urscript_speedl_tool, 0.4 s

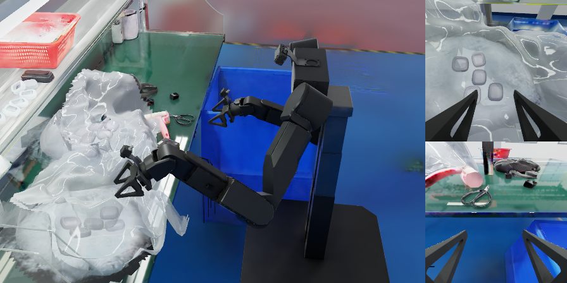R 2 1103 1809, -91 39 14, 14 -1 99, 99. L -273 914 1098, -85 49 -20, -21 4 98, 64. Camera 1107, 0 56 83, 100 0 0

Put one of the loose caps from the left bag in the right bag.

speedl(in_tool([0.000, 0.000, 0.000, 0.00, 0.00, 0.00]), a=5) # right
rq_move(0) # right
speedl(in_tool([-0.031, -0.005, 0.013, 0.03, 0.00, 0.01]), a=5) # left
rq_move(88) # left
